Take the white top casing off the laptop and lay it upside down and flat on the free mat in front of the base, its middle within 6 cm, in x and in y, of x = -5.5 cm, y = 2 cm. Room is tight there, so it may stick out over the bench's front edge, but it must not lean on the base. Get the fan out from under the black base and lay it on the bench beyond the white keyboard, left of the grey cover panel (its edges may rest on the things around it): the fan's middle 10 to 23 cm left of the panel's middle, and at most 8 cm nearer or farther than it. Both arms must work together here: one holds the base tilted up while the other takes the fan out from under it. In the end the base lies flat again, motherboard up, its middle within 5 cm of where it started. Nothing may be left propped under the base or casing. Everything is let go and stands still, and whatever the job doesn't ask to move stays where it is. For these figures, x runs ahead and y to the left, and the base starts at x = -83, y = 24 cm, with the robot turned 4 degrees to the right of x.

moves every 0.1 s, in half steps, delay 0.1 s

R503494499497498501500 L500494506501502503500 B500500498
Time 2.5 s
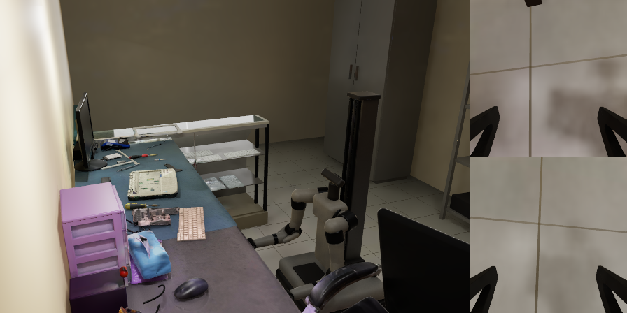C520 R477877772428568489466479592090e591822800 L523879642436569466472519594090e631823687

R505488497497494503500 L501484509501504504500
R512474489491486503500 L504470527503508509500
R518466489486480504500 L507464542506514513500
R525456489483476507500 L511454556509518518500
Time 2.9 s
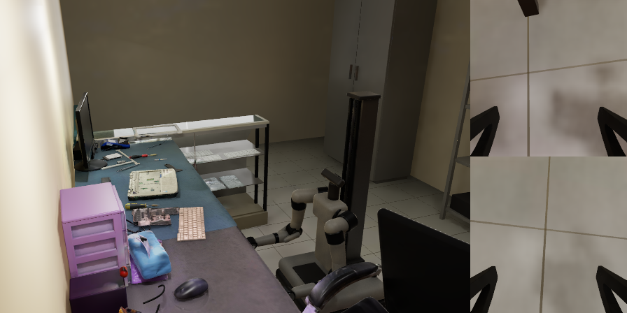C520 R479871769427565478460484590090e594822804 L523873646430565471476516596090e635824687

R529452489482474509500 L516448560508520520500
R533452484482472509500 L513444563510520520500
R534450482480470508500 L511442563510520520500
R532448481480470510500 L511438563508520522500
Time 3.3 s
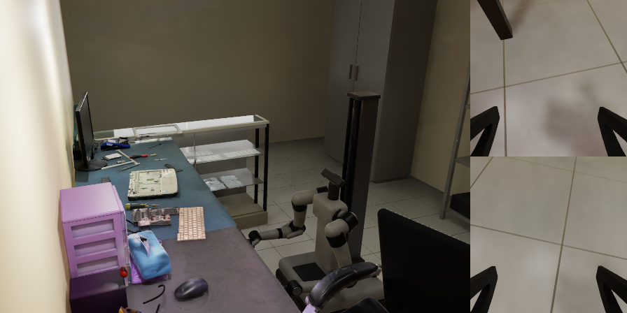C520 R484860766428554456444493583090e600822812 L525862660418556486488507599090e646826688

R531448483480472510500 L511440563508520522500
R531456483483474507500 L511450554508518520500
R527462484485476506500 L510452546507516517500
R519474487491484503500 L508466528504510512500
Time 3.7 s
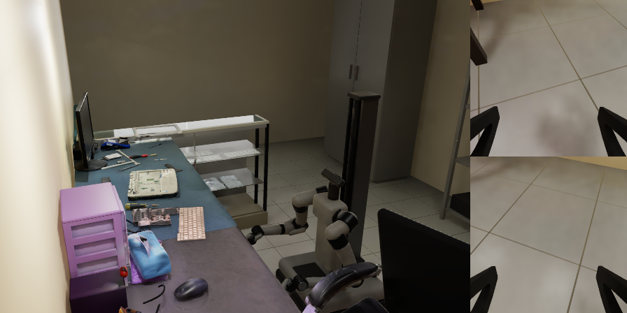C520 R488850763433544440433498574090e604821818 L526852670411546499499501600090e653826689

R514484490493490502500 L504476518501508509500
R509494492496494501500 L502488507
R505500497 L501492503
R503500497 L501494498
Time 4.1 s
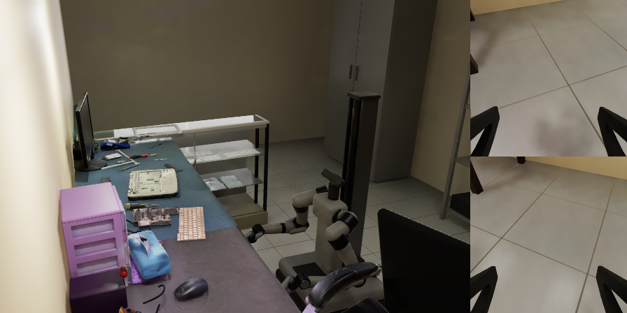C520 R490847762436540435429500570090e606821819 L527849674409542503503500600090e656826689

R503500497 L501494498
R503500497 L499494497
R503500497 L499494497
L498494499
hold
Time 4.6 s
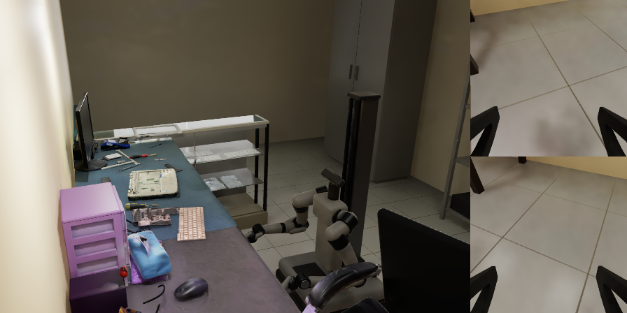C520 R490847762436540434428500570090e606820820 L527848674409541503504500600090e656825689

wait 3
R500486500e499486502 L500486500e499486502
R500474500e499472502 L500472500e499472502
R500460500e500460500 L501460498e499460502
R500456500e500456500 L501456498e500456500
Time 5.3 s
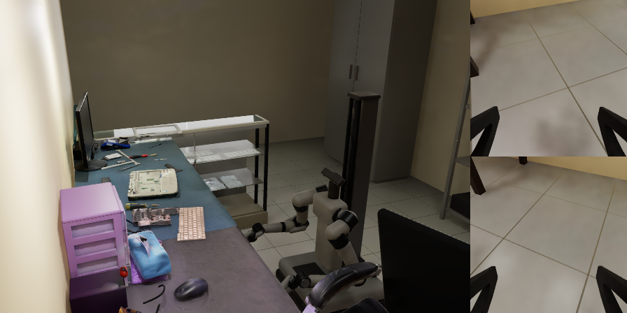C520 R490844762436540434428500570090e606817820 L527845674409541504504500600090e656822689

R500456500e500456500 L500456500e500456500
R499456502e500456500 L500456500e499456502
R499456502e500456500 L500456500e499456502
R500456500e500454500 L500456500e499456502
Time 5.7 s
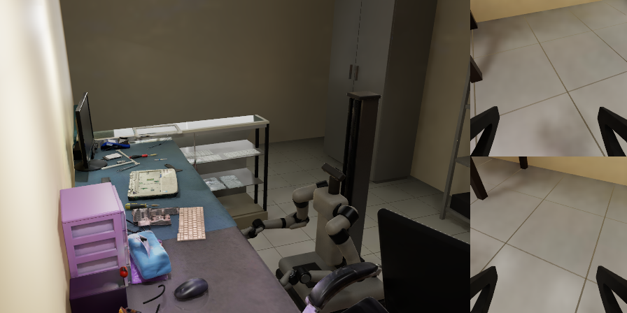C520 R490838762436540434428500570090e606811820 L527839674409541503504500600090e656816689

R500456500e500456500 L500456500e500456500
R499456502e500456500 L500456500e500456500
R499456502e500456500 L500456500e499456502
R500456500e500454500 L500456500e499456502
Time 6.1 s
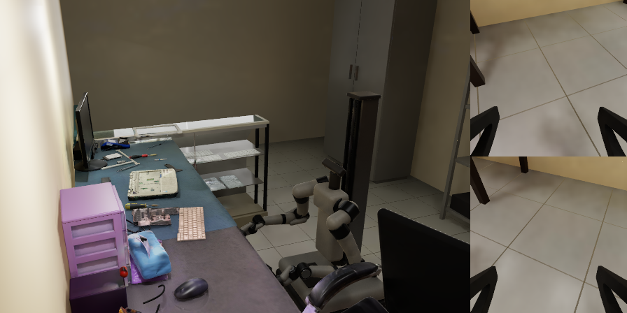C520 R490830762436540434428500570090e606804820 L527831674409541504504500600090e656809689

R500456500e500454500 L500456500e499456502
R500456500e500454500 L500456500e500456500
R499456502e500456500 L500456500e500456500
R497456501e500456500 L500456500e500456500
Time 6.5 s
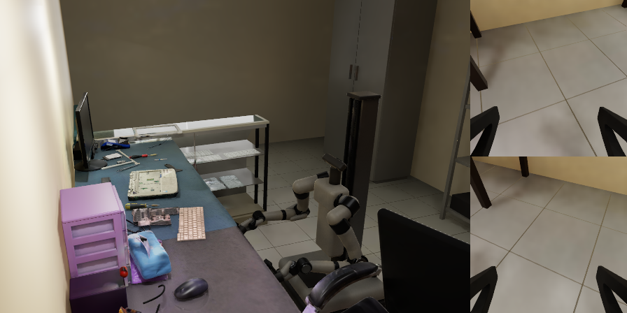C520 R490824762436540434428500570090e606797820 L527825674409541504504500600090e656802689

R499456502e500456500 L500456500e499456502
R499456502e500454500 L500456500e499456502
R500456500e500454500 L500454500e499454502
R500456500e500454500 L500456500e500454500
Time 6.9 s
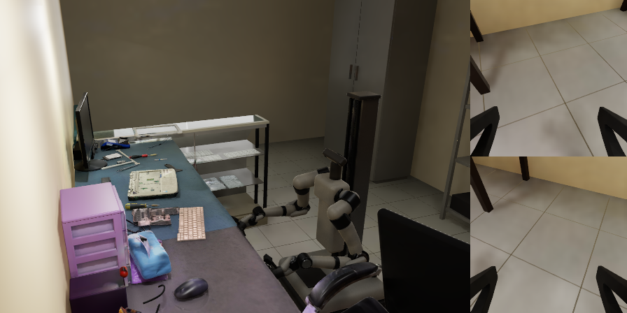C520 R490817762436540434428500570090e606790820 L527818674409541504504500600090e656795689

R497456501e500456500 L500456500e500456500
R497456501e500456500 L500456500e499456502
R499456502e500456500 L500456500e499456502
R499458502e500456500 L500456500e500456500
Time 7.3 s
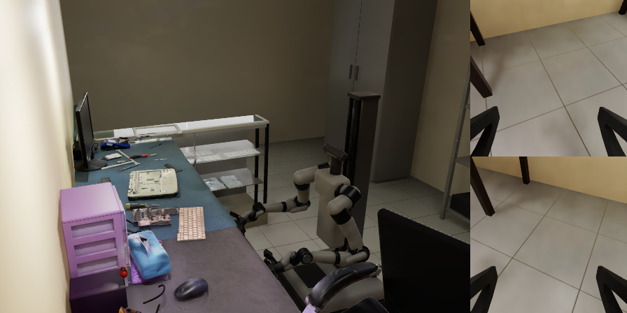C520 R490809762436540434428500570090e606782820 L527810674409541504504500600090e656788689

R497456501e498456499 L500456500e500456500
R499456502e500456500 L500456500e500456500
R499456502e500454500 L500456500e499454502
R499456502e500454500 L500456500e499454502
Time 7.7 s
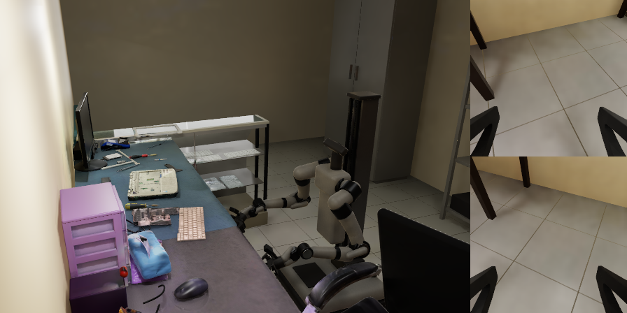C520 R490802762436540434428500569090e606776820 L527803674409541504504500600090e656781689

R497456501e500456500 L500456500e500456500
R499458502e500456500 L500456500e500456500
R499458502e500456500 L500456500e499456502
R499456502e500454500 L500456500e499456502
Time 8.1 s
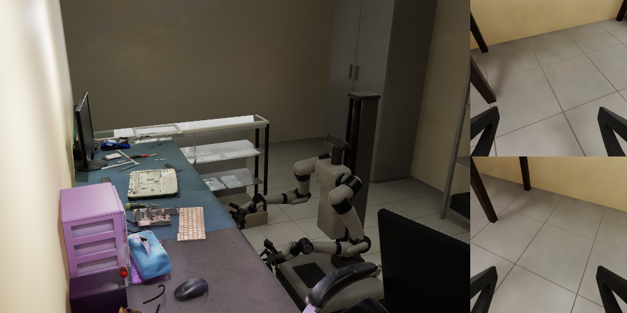C520 R490795762436540434428500569090e606769820 L527796674409541504504500600090e656774689

R497456501e500456500 L500456500e500454500
R499456502e501456498 L502456501e500454500
R499456502e500456500 L500456500e500456500
R499458502e500456500 L500456500e499456502
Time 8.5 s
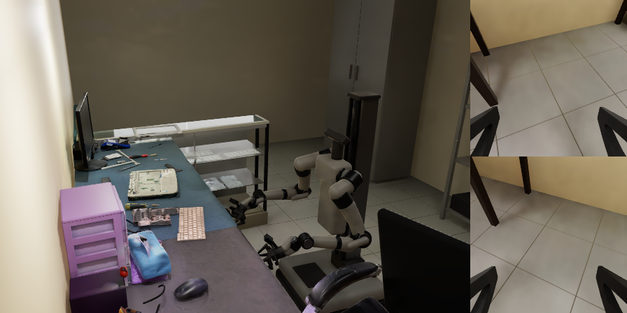C520 R491789762436540434428500569090e606762820 L527790674409541504504500600090e656767689

R500458500e499456497 L500456500e499456502
R499456502e501456498 L500456500e500454500
R497456501e498456499 L502456501e500454500
R500458500e498456499 L500456500e499456502
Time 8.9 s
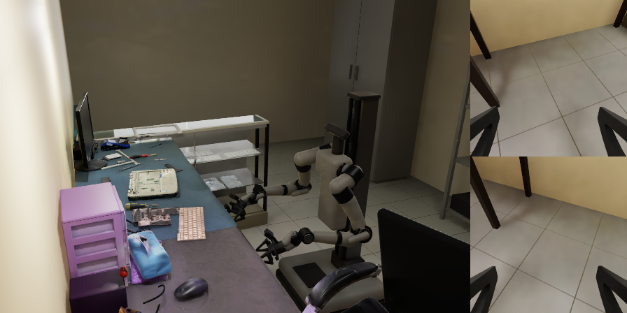C520 R491782762436540434428500569090e606755820 L527783674409541504504500600090e656760689

R499458502e500456500 L500458500e499456502
R497456501e498456499 L500458500e500456500
R497456501e498456499 L502458501e500454500
R499456502e500456500 L500458500e500456500
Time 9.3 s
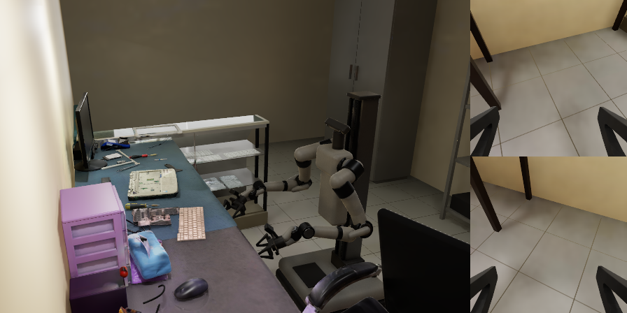C520 R491775762436540434428500569090e606748820 L527776674409541504504500600090e656753689

R499458502e501456498 L500456500e499456502
R497456501e498454499 L500458500e499456502
R497456501e498454499 L500456500e500454500
R499456502e500456500 L502458501e500454500
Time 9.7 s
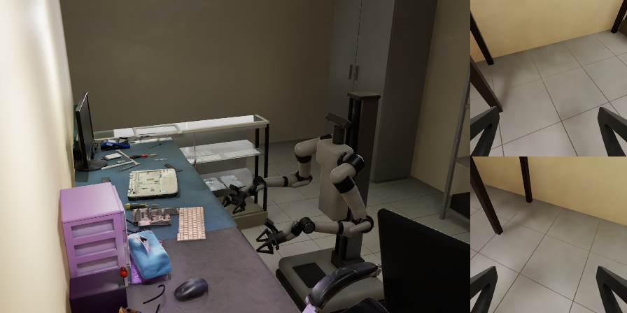C520 R491768762436540434428500569090e606741820 L527769674409541504504500600090e656746689

R499458502e501456498 L500458500e500456500
R497458501e498456499 L500458500e499456502
R497458501e498456499 L500458500e499456502
R499456502e500456500 L500458500e500456500
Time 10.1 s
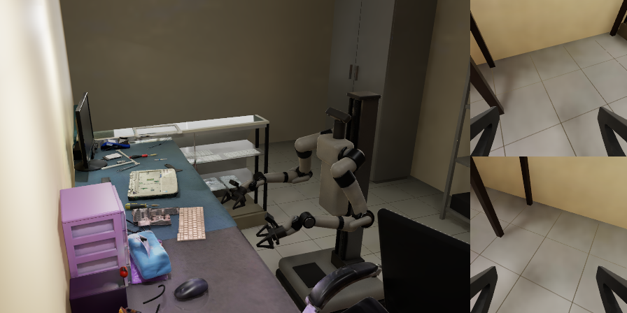C520 R491761762436540434428500569090e606734820 L527762674409541504504500600090e656739689

R499456502e501456498 L502458501e500456500
R497458501e499456497 L500458500e500454500
R497458501e498454499 L500456500e499454502
R499456502e500454500 L500458500e499456502
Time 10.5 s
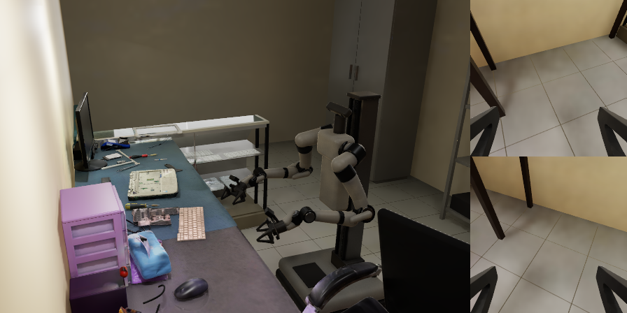C520 R491754762436540434428500569090e606727820 L527755674409541504504500600090e656732689

R500454500e500456500 L500458500e499456502
R497470501e498468499 L502470501e500468500
R497484503e498482499 L502484501e500482500
R499494502e501492498 L500496500e499492502
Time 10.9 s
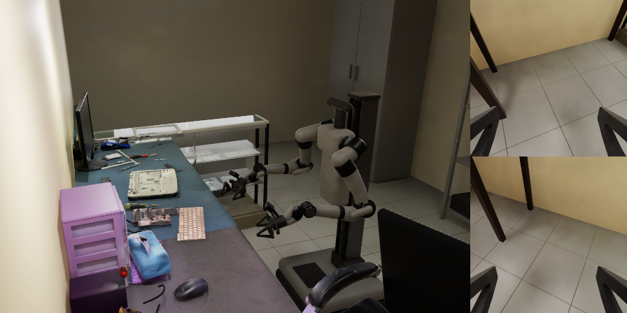C520 R491748762436540434428500569090e606722820 L527748674409541504504500600090e656727689

Re501496498 Le499496502
Re499496497 Le499496502
Re499496497 Le500496500
hold
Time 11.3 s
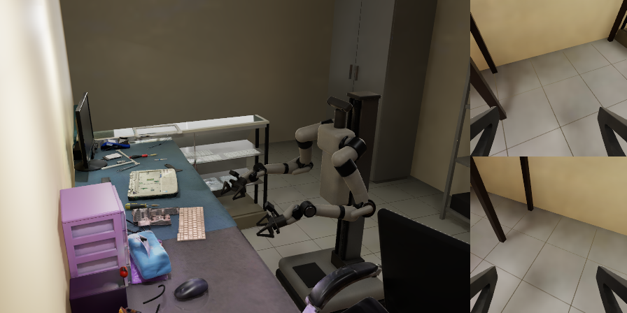C520 R491747762437540434428500569090e606720820 L527748674409541504504500600090e656725689

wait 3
R499484502e497482501 L501484498e500484500
R499470502e497468501 L500470500e500470500
R497458501e498458499 L500460500e500460500
R497456501e498456499 L500456500e500456500
R497454501e498454499 L500456500e500456500
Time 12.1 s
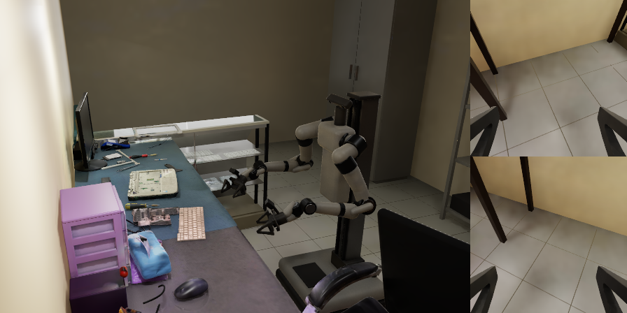C520 R491742762437540434428500569090e606716820 L527743674409541504504500600090e656721689

R497454501e498454499 L500456500e500456500
R497454501e498454499 L500456500e500454500
R497454501e500454500 L502456501e500454500
R498452499e500454500 L500456500e500456500
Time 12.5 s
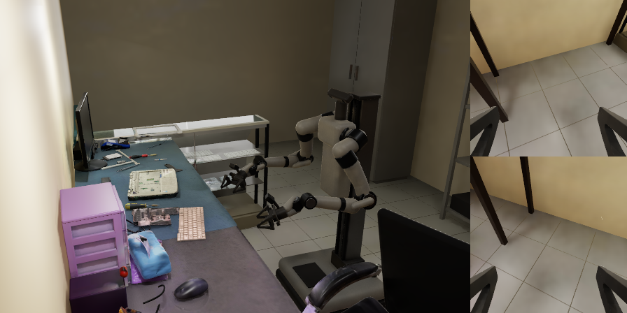C520 R491735762437540434428500569090e606709820 L527736674409541504504500600090e656714689

R498452499e500456500 L500456500e500456500
R498454499e500456500 L501456498e500456500
R499454502e500456500 L500456500e500456500
R499454502e500454500 L500456500e500456500
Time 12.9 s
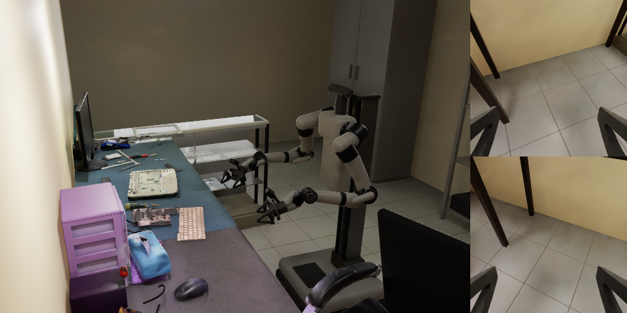C520 R491728762437540434428500569090e606702820 L527729674409541504504500600090e656707689

R498456499e498454499 L500456500e500454500
R498454499e498454499 L500456500e500454500
R498452499e500454500 L500456500e500456500
R498454499e500456500 L500456500e500456500
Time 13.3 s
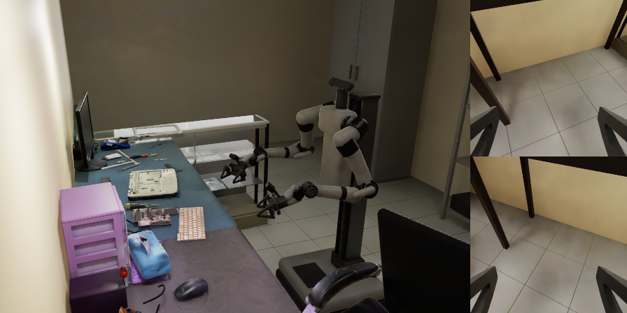C520 R491722762437540434428500569090e606696820 L527723674409541504504500600090e656701689

R497454501e500456500 L501456498e500456500
R498454499e500456500 L501456498e500456500
R499454502e500454500 L502456501e500456500
R499454502e500454500 L502456501e500454500
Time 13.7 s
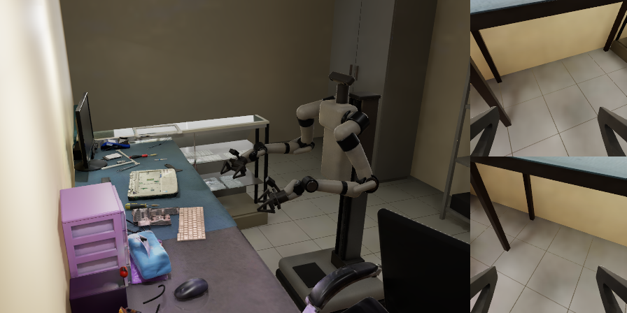C520 R491715762437540434428500569090e606689820 L527716674409541504504500600090e656694689

R498454499e498454499 L500456500e500454500
R498454499e498454499 L500456500e500456500
R497454501e500456500 L500456500e500456500
R498454499e500456500 L500456500e500456500
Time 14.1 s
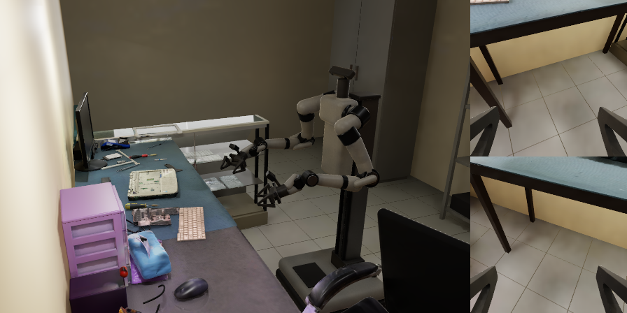C520 R491708762437540434428500569090e606682820 L527709674409541504504500600090e656687689

R498454499e500454500 L500456500e500456500
R499454502e500454500 L500454500e500456500
R499454502e500454500 L500456500e500454500
R497454501e498454499 L500456500e500456500
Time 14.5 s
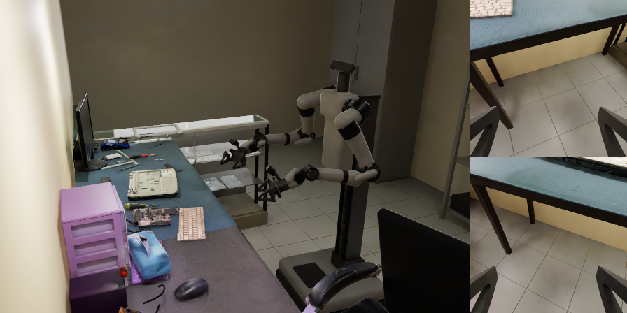C520 R491701762437540434428500569090e606675820 L527702674409541504504500600090e656680689

R498454499e498456499 L501456498e500456500
R498452499e498456499 L500456500e500456500
R497452501e498456499 L500456500e500456500
R497454501e498454499 L500454500e500454500
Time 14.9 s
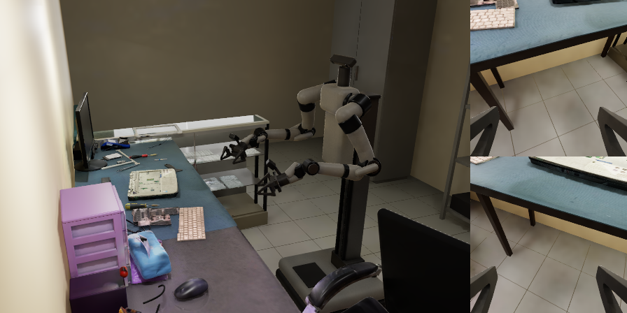C520 R491694762437540434428500569090e606668820 L527695674409541504504500600090e656673689

R497454501e498454499 L500454500e500454500
R497452501e498454499 L500456500e500454500
R498452499e500456500 L500456500e500456500
R498454499e500456500 L501456498e500456500
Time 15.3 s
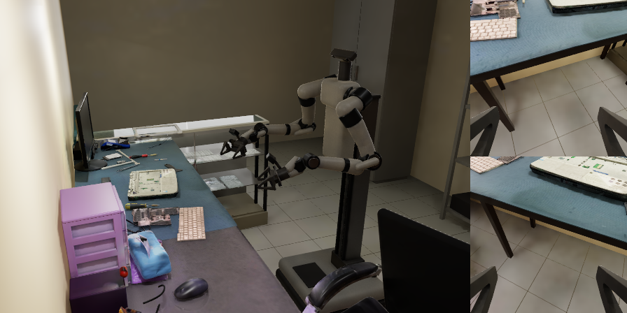C520 R491687762437540434428500569090e606661820 L527688674409541504504500600090e656666689

R497456501e500456500 L501456498e500456500
R499468502e499468502 L500470500e500470500
R498480499e499482502 L500484500e500484500
R497492501e498494499 L500494500e500494500
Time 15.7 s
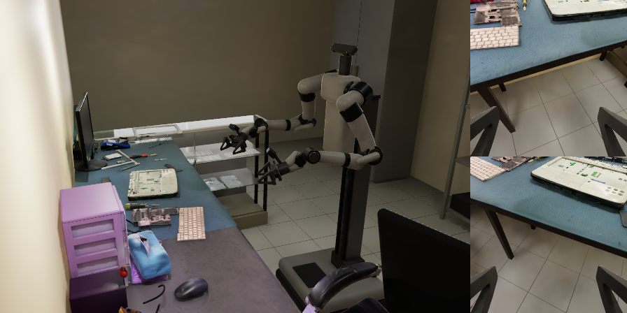C520 R491681762437540434428500569090e606655820 L527682674409541504504500600090e656660689

R497496501e500496500 Le500496500
R498496499e500498500 Le500498500
R498494499
R498496499
hold
hold
R500496500
R500496500
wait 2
B505501498
B510501497
B515502496
B518502495
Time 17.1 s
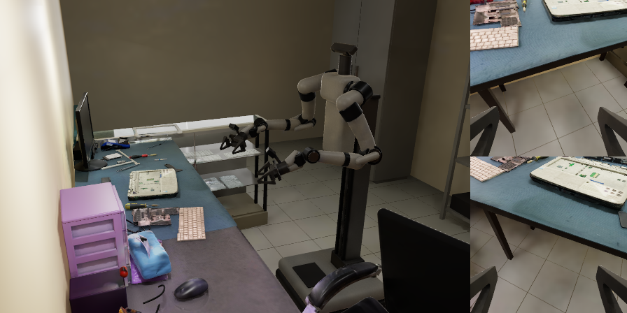C520 R489681762436540434428500570090e605655820 L525682674409541504504500600090e654660688

B519503495
B519503495
B519503496
B519503496
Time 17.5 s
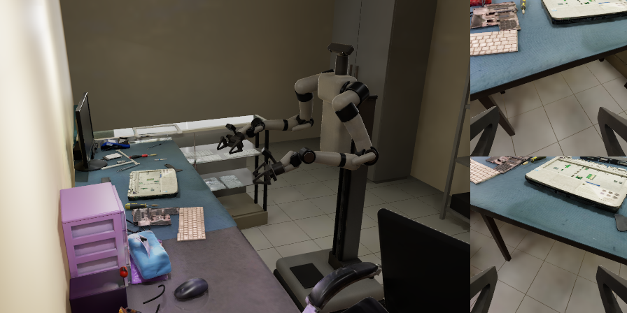C520 R486681762436540435429500570090e601655818 L521682673409541505505500600090e650660686

B519503495
B519503495
B520503495
B520503496
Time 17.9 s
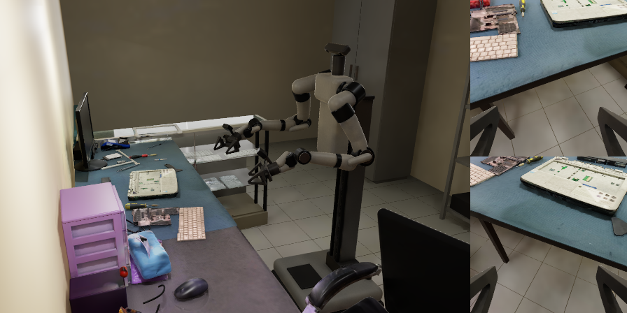C520 R481681761435540435430500571089e598655817 L516682672409541506506500600090e645660684

B520503496
B519503495
B519503495
B519502495
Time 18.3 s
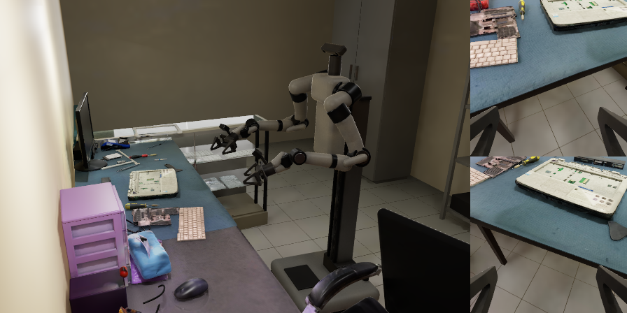C520 R477681760434540436430500572089e594655815 L511682671409541506507500600090e640660682

B519502495
B519502495
B519503496
B519503496
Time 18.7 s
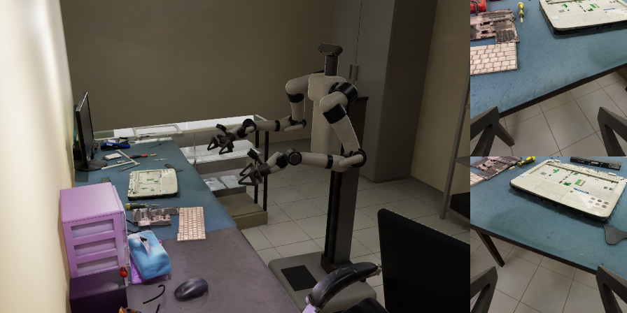C520 R472681760434540437431500573089e590655813 L505682671409541508508500600090e634660680

B519503495
B519503495
B519503495
B519503496
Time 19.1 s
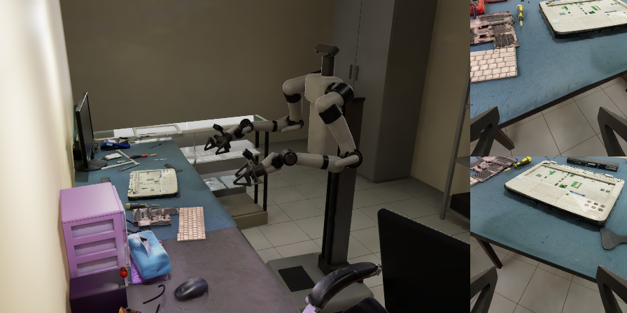C520 R468681760433540437432500573089e586655812 L500682670409541508509500600090e630660678

B519503496
B520503495
B520503495
B520503495
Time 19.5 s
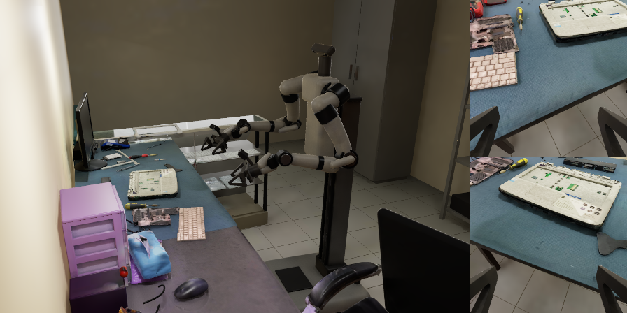C520 R464681759432540438432500574089e582655810 L495682669409541509510500599090e625660676

B519503495
B519503496
B519503496
B519503495
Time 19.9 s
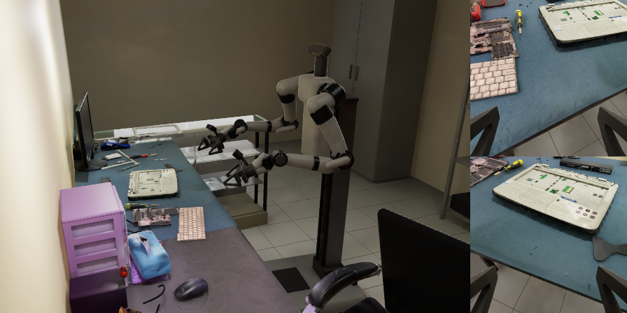C520 R459681759432540439433500574089e578655809 L489682669409541510511500599090e619660674

B519503495
B519503495
B519503495
B519503496
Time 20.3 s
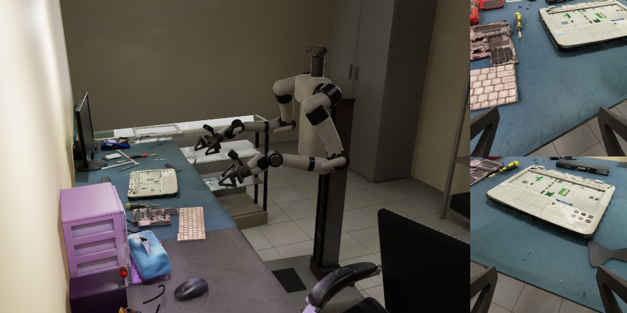C520 R455681759431540439434500575089e574655807 L484682668409541511512500599090e613660672

B519503496
B519503495
B519503495
B519503495
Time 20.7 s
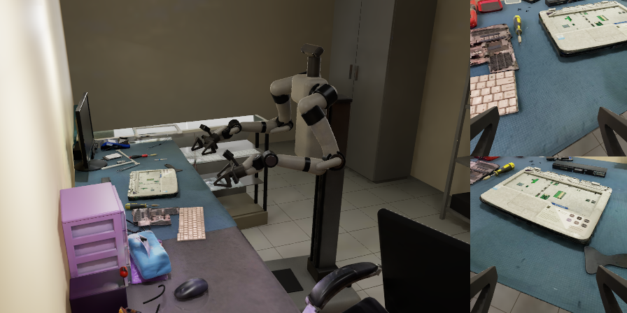C520 R451681758431540440435500576089e571655806 L479682667410541512513500599090e609660671

B519503495
B519503496
B519503496
B519503495
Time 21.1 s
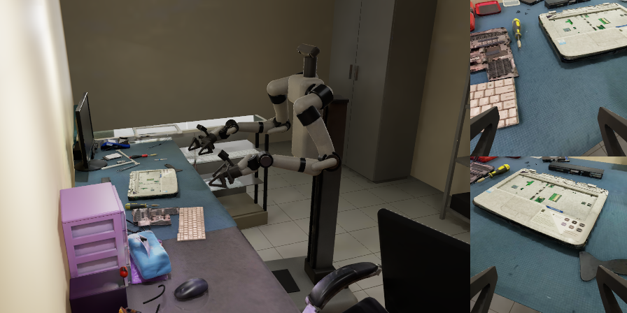C520 R447681758430540441435500576089e567655805 L474682667410541513514500599090e604660669

B520503495
B520503495
B520503495
B519503495
